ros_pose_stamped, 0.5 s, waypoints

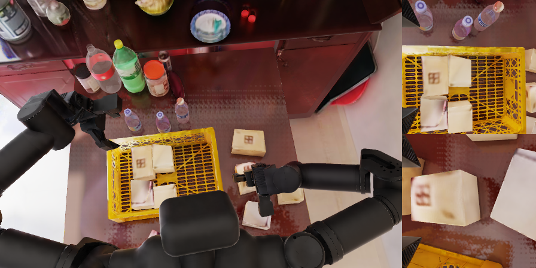R 305 -215 108, 34 4 -94, -10 99 1, 93. L 433 238 332, 0 -34 -94, -100 0 0, 103. Camera 17 -20 1313, 37 -2 -93, -9 -100 -2
right_pose: {position: {x: 0.3051, y: -0.2147, z: 0.1077}, orientation: {x: -0.049, y: 0.983, z: 0.013, w: 0.174}}
right_gripper: {position: 0.0931}
left_pose: {position: {x: 0.4333, y: 0.2379, z: 0.3316}, orientation: {x: 0.695, y: -0.698, z: 0.121, w: 0.122}}
left_gripper: {position: 0.1030}

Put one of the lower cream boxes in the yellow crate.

right_pose: {position: {x: 0.3027, y: -0.2181, z: 0.0985}, orientation: {x: -0.046, y: 0.985, z: 0.016, w: 0.167}}
right_gripper: {position: 0.0927}
left_pose: {position: {x: 0.4335, y: 0.2380, z: 0.3316}, orientation: {x: 0.695, y: -0.698, z: 0.121, w: 0.122}}
left_gripper: {position: 0.1026}
